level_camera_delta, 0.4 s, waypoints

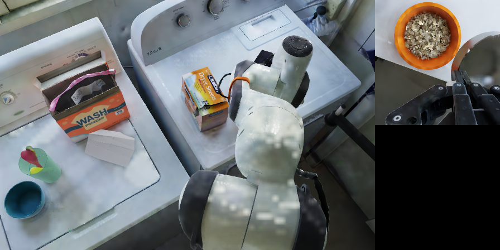R 287 906 526, 9 99 12, 58 -15 80, 4. Camera 1041, 0 90 44, 100 0 0

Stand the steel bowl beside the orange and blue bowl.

R530538519498506501496
